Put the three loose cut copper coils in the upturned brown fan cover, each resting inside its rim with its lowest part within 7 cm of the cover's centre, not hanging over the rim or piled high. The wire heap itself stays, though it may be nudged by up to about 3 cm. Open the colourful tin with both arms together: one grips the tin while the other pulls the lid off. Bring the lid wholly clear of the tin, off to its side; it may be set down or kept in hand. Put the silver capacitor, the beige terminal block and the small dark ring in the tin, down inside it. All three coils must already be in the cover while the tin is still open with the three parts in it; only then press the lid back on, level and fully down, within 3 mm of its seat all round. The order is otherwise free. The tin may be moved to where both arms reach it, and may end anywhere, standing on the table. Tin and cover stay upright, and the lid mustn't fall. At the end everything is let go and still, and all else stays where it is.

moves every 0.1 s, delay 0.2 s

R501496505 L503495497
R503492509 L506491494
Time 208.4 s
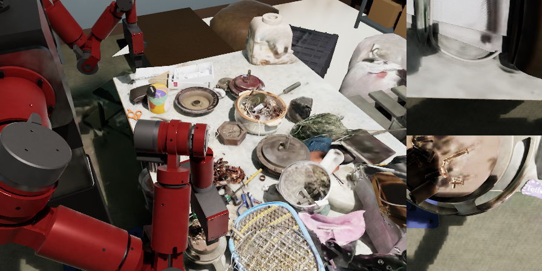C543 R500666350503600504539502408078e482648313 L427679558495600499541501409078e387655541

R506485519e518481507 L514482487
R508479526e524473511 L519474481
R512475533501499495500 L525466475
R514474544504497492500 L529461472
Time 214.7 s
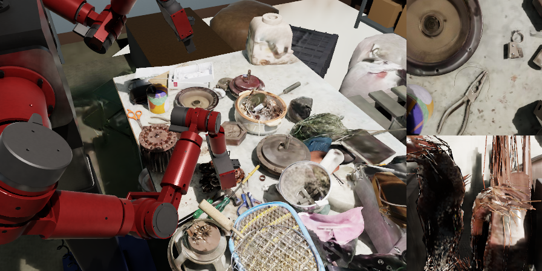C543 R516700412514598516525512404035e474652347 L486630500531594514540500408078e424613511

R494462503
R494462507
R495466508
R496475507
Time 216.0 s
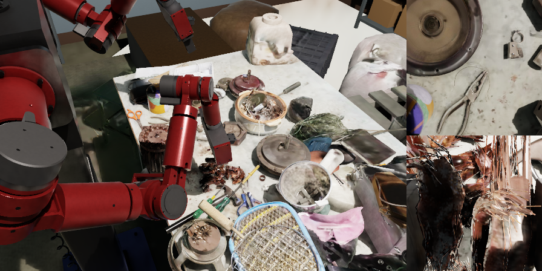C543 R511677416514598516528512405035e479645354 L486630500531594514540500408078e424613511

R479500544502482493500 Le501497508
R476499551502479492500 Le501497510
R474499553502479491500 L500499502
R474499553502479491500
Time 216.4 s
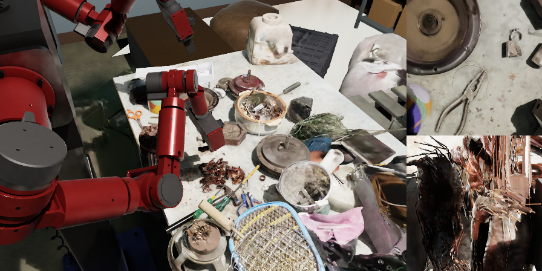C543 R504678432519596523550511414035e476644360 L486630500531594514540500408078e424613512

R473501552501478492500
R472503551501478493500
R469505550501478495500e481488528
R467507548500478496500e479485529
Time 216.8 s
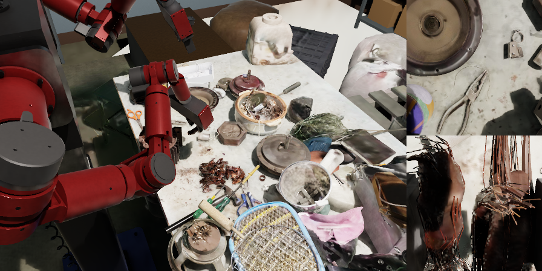C543 R493678455521592532576505435035e471639371 L486630500531594514540500408078e424612513

R467513543499481498500 Le501497508
R471517537499483499500 Le501497508
R478524527500487499500 L500500502
R485530518500491499500
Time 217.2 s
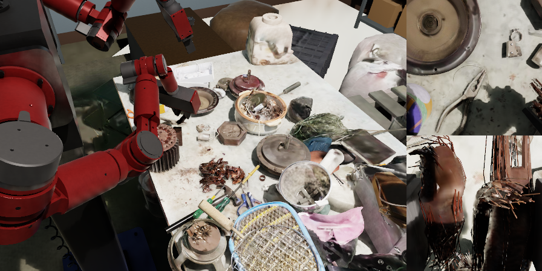C543 R480683474515591538592501462035e463634381 L486630500531594514540500408078e424612515

R492534508499496500500e491496507
R496534502e494499503
R503527499
R500520499
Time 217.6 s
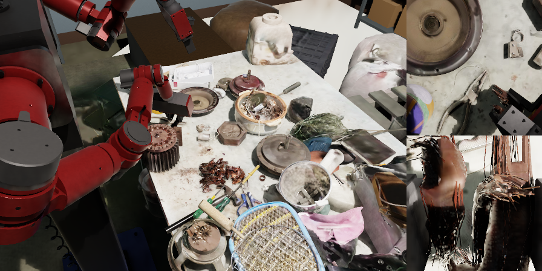C543 R474696481511591539596501472035e457632386 L486630500531594514540500408078e424612515

R499511500
R499506500
R499502500500499500514e507497499
R499500500500499500512e508497499
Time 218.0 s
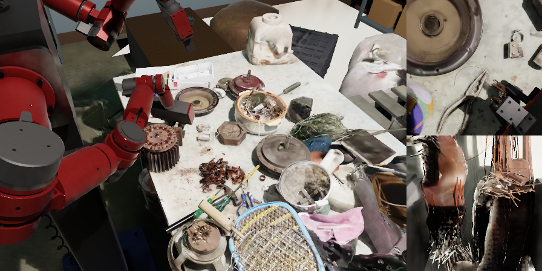C543 R475703481511591539596500471035e454632387 L486630500531594514540500408078e424612515

R504500499
hold
hold
hold
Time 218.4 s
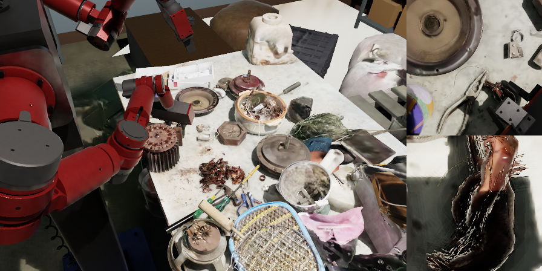C543 R475703481511591539596500472047e456631387 L486630500531594514540500408078e424612515

hold
hold
R501493500
R502486500
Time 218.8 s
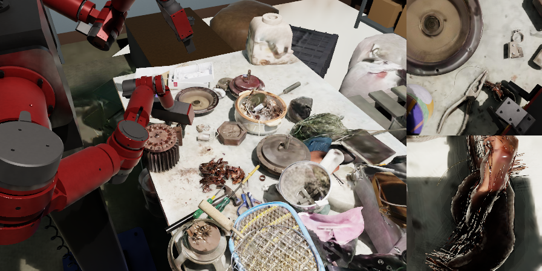C543 R475703481511592539596500472047e456631387 L486630500531594514540500408078e424611516

R506474497500501500500 Le500497505
R509464495500503500500 Le500497506
R519461488501507500500e531490487
R526462481501511500500e532493483
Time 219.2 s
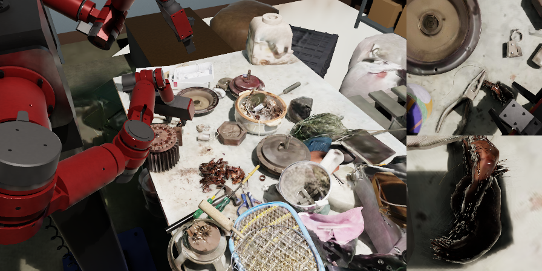C543 R476695479511592538596500471047e461630385 L486630500531594514540500408078e424611516

R537470471501517500500 L499507498499498501467
R541477466501521501500 L498513496498495502467
R544485462501524502500 L496527492497490503482
R543489460501526503500e510514480 L495539489496486504495
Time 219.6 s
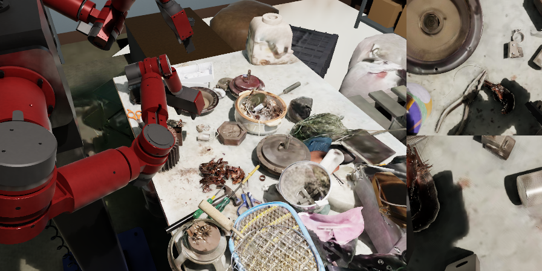C543 R488681470518592536588501452047e472628378 L486632500530594514542500409056e424612516

R541497458500530506500e504517484 L493550485495482506500
R536505458501533510500 L492556483494479507500
R538510456501535511521 L491559483494479507500
R538514454500537512521 L490559483494479508500e492519494
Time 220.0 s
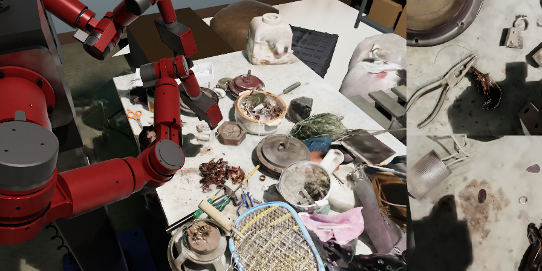C543 R506678453526593527559507420047e478632370 L484649495521597514563498422046e422620511

R537516454500538513507 L491552485494481507500e494513497
R537515455501537513500e506503490 L493544489495484505500
R533513460500533511500e505501493 L495531491497489504500
R526512466500529510500 L496521494498493503500
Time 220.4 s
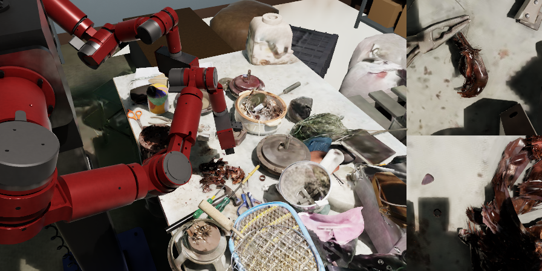C543 R522683433520597514505514401068e482634364 L481672489508599510583499445045e419628507

R519507476500520506500 L498509497499496501500
R513505484500512504500 L499503499e503497510
R506502493500505502500 Le503496510
R502500498 L501500504
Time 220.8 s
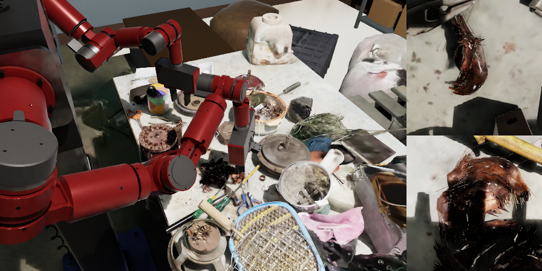C543 R532688421512599509468512406068e484633362 L479679486504600507588500452045e418630506

hold
hold
hold
hold
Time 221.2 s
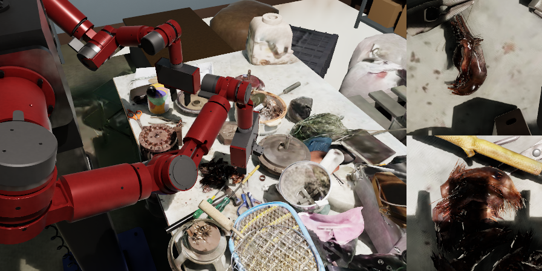C543 R533688419511599508465512407068e484633362 L479679486504600508588500453045e419629508

hold
hold
R497503501499498497500 L499506498
R494506503498496493500 L498511497
R487513506496492487500 L494524493
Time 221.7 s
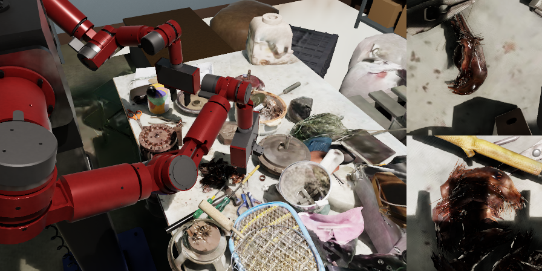C543 R533688420512599508466512407068e484634362 L479680486504600508588500453045e418630508

R482517508494489482500 L492534490
R482523507493489482500 L490542489500499501500
R485526507493489484500 L490546490
R493525504495493489500 L492542493
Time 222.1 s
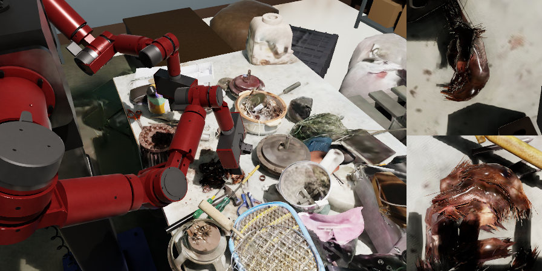C543 R528693422533594504480511403068e478642360 L478690483505600508588499453045e416635507

R500522501498496494500 L495535496
R506518499499498498500 L497525498
R509515498 L498518499
R509511499 L499511500
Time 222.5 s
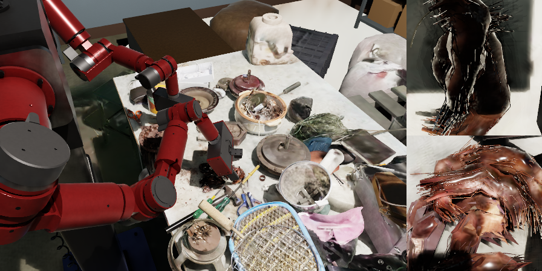C543 R526702424546589503491508401068e473648358 L475706480504600508589500454045e412640505

R507509499 L499506500
R505507500 L500502500500500500478
R504506501 L500501500500500500478
R503504501 L500500499500500500488
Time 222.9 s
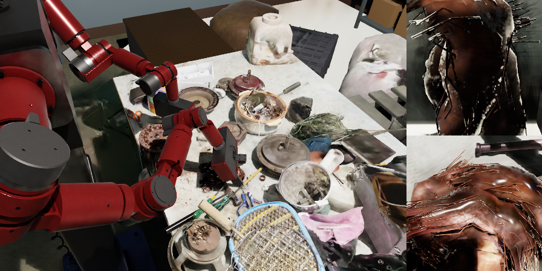C543 R530707423545589503491508401068e473647359 L475710480504600508589500454041e412640505

R501502500 L499500500500500500488
R500501500500500500480 L500500500500500500488
R500501500500500500480 Le498502496
R500500500500500500490 Le498502496
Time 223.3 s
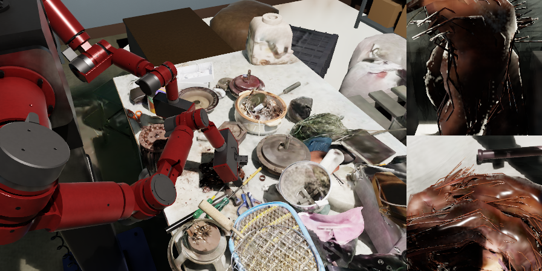C543 R531709424546589503491508401063e472647359 L475710480504600508589500454036e412641505

R500500500500500500490 L499500498
R500500500500500500490
hold
hold
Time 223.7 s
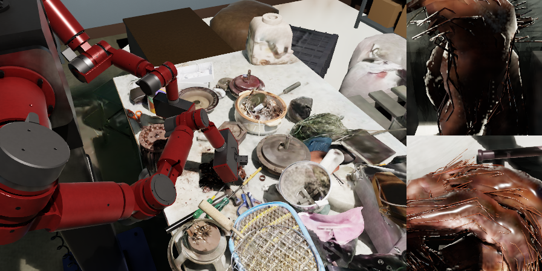C543 R531709424546589503491508401058e472647359 L475711480504600508589500454036e412641504

hold
hold
R498497500500500500505 L500495500500500500505
R496493500 L500489500
R493486500 L502479502
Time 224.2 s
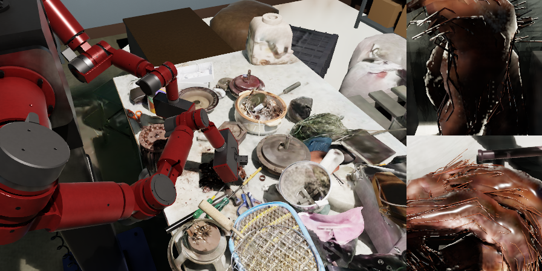C543 R531708424546589503491508401058e472647359 L475710480504600508589500454036e412641504

R490479500 L504472504
R488470503 L513468513
R486463506 L520467520
R487463510 L527471529500501499500
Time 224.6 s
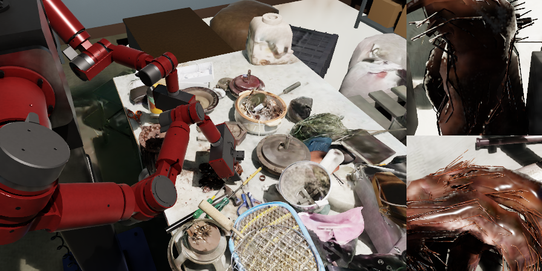C543 R527701423545589502490507401058e473647359 L476701482503600508589500454036e413638505

R488465511 L532476536500503499500
R492474509 L528482538501509498500
R495483507 L523486536501515496500
R497491503 L515495533501522497500
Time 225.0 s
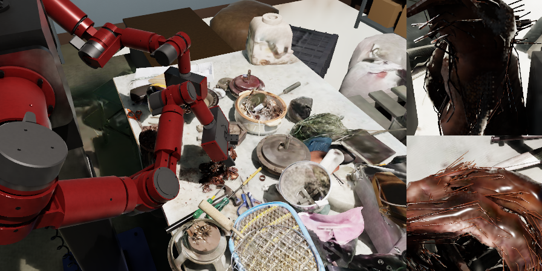C543 R522687426545589502490507401058e474644362 L487690494505600507586499449036e420627510

R499497502 L509500530502527498500
L506502529502529497500
L505502529501529497500
L503503526501525498500
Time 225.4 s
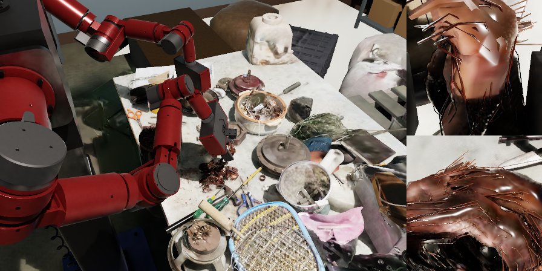C543 R521684428545589503491508401058e474643364 L493688506512599505562497421036e420625519

Re495504502 L503502523501522497500
Re494504502 L503502516501516498500
L501502512501509499500
L501500506500504499500
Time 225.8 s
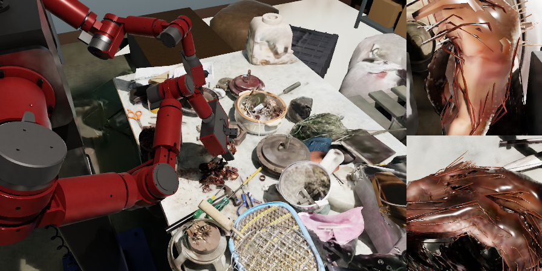C543 R521684428546589503491508401058e474643364 L495689515517599501529496404036e418627529

L500500502
hold
hold
hold
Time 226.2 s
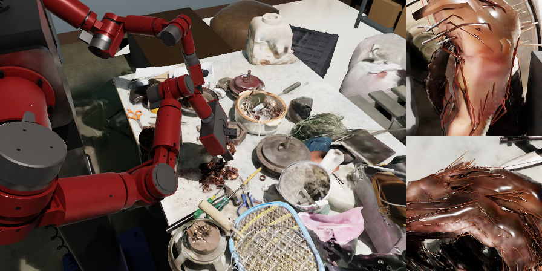C543 R521684428546589503491508401058e473643364 L495689517518598500523496403036e417628531

hold
R496500506500495500500 L500504500
R492500512499490500500 L500508500
R484499525499481500500 L499515500
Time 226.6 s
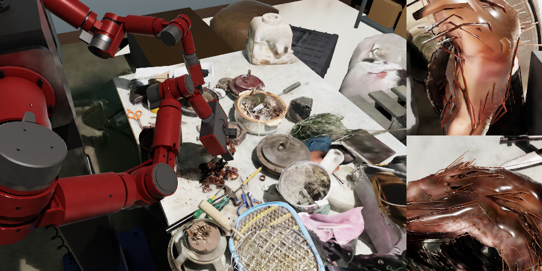C543 R520684428545589503492508401058e473643365 L495690517518598500523496403036e417628531

R478499536498473501500 L500520500
R472499544498467501500 L499523500
R468498550498462501500 L499524500
R466498551497462500500 L499520499
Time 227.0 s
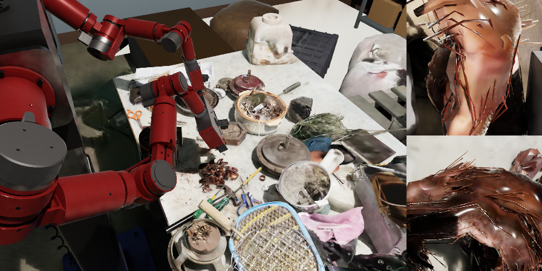C543 R513684441541590516525506403058e472642367 L495696518518598500523496403036e416630530

R466498550498463500500 L499515499
R462501547499467500500 L500508499
R461504544499471499500e480488526 L500504500
R459510540499475498500e476490525 L500502500500500500514
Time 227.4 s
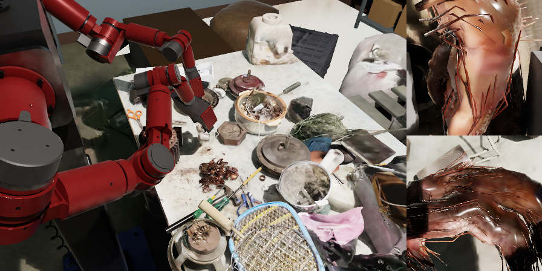C543 R498684462526591533574503432058e470636374 L495704518518598500523496403036e416631529

R457513536500479498500 L500500500500500500509
R468522526500485498500
R476529519500490499500
R486535509499495500500 L500496499
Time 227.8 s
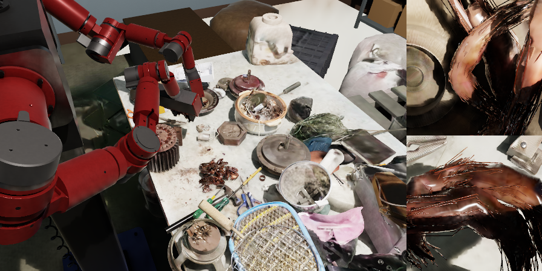C543 R481689478516591539592500462058e461632383 L495704518518598500523496403046e416631528

R494536503e486499507 L500492499
R498529500e491498505 L500484500
R503521498 L500477501
R500513499 L501469501
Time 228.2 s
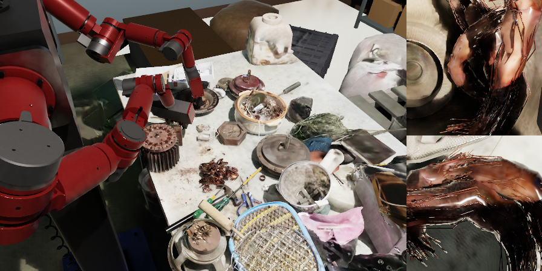C543 R476703482513591540595501468059e453632388 L495702517518598500523496403045e416631529

R499506500 L502464500
R499502500500499500514 L502468500
R499500500500499500508e510497498 L502473501
Re511496498 L501481501
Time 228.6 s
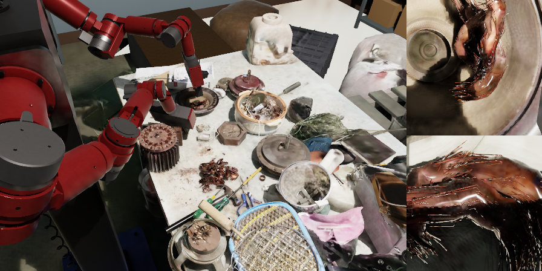C543 R477708482513591540595500468063e450631389 L495689517517598500523496403045e417628531

R505500499 L501487500
R502494500 L500494500
R501487500
R504475498e530491491
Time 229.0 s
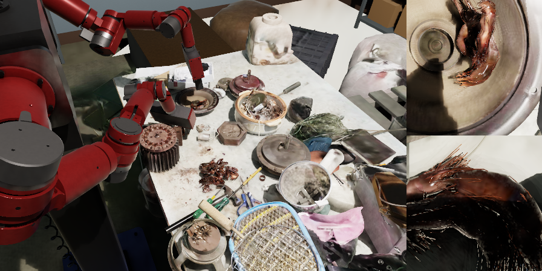C543 R476707482513591540595500469067e453630388 L495682517518598500523496403045e418625532

R505466497e533486491
R512460490500503499500
R512458484500507500500
R515465472500511501500 L497500494500495501521
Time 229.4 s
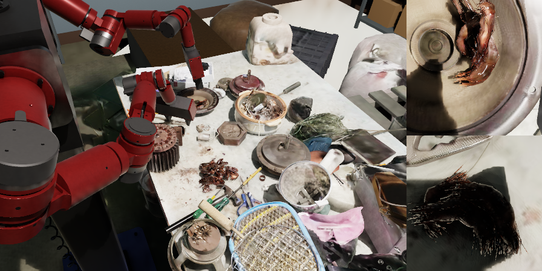C543 R478695481514591540595500468067e463628385 L495682517518598500523496403045e418625531

R517472463499515502500 L494499489500490501521
R520482454499519502500e516519474 L489498476499480502508
R520488450499522502500e508528474 L483498466499470503500
R512499451499526507500 L479497455498464503500e500513460
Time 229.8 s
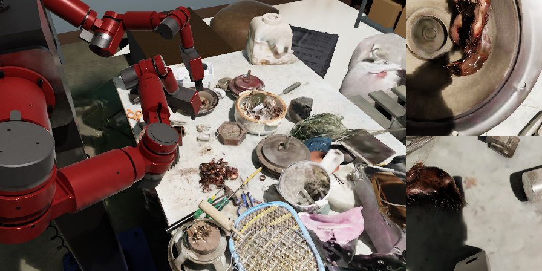C543 R485679469521590537586501449067e475627377 L493681514516599503536497407067e418626528

R511502454499528507500 L476496450498460503500e500510454
R509509456499531507495 L478497451498464504500
R507514458499533509495e491522489 L481497458498469503500
R505518459499535510490e487522491 L486497470499478502500
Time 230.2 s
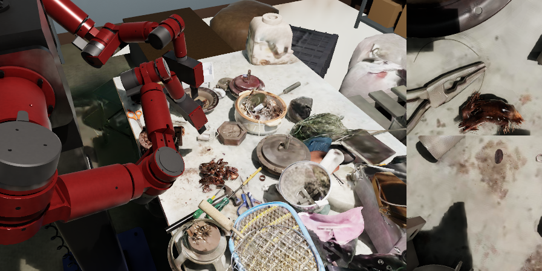C543 R494677449528592527556507417066e477636368 L484680498508599508581498442067e418630514

R502519461499535511490 L491498479499486502500
R504518461499535510490 L496499490499493501500
R505517462500536510490 L499500497e502497508
R505516462500535510490 Le503497512
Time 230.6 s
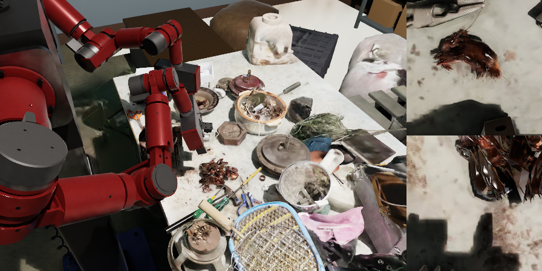C543 R499683431525596511501511401053e473644363 L479679487502600508595500469067e418630505

R506515463499534509490 L501499503
R505513469499530508492
R504510474500525507500
R502506483500516504500
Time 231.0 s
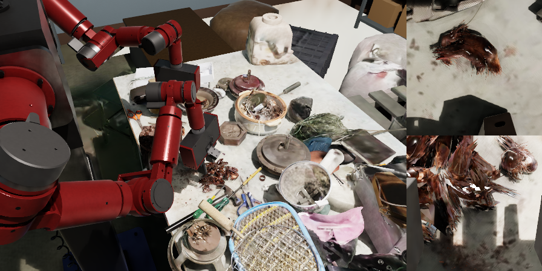C543 R502690415514599500447507416039e471649359 L478679486502600508595500469067e419629507

R501504490500510502500 Le502497509
R499501497500504501500 Le502497509
R498499502 L501500503
R498498504
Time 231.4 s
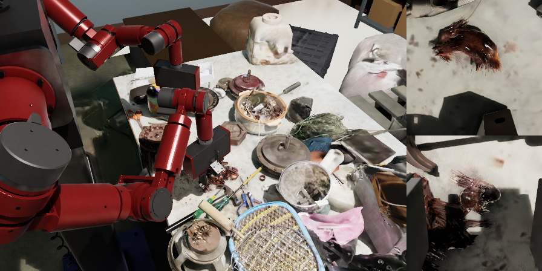C543 R504693407507600497427503432037e470651356 L478679486502600508595500469067e419629508

R498497504
R498497503
R498498503
R499499502
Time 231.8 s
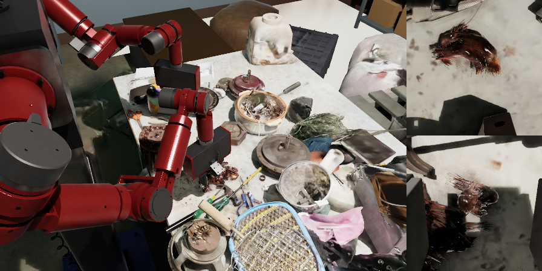C543 R504693407507600497427503432037e471651356 L478679486502600508595500469067e419628508

R499499501
hold
hold
hold
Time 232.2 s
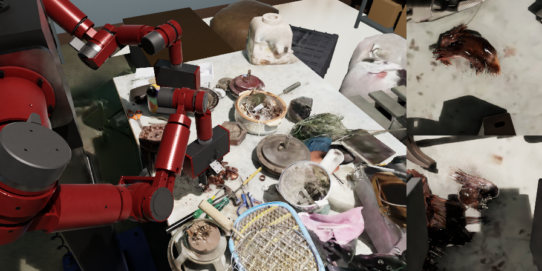C543 R504692407507600497428503431037e471651356 L478679486502600508595500469067e419628509

R500501501500496500494 L499506499
R500502500500493499494 L498512498500499500500
R499505500501486499500 L496525495499497500500
R499507501501479499500 L494534493499496500500
R499509501501474498500 L492542494500496501500
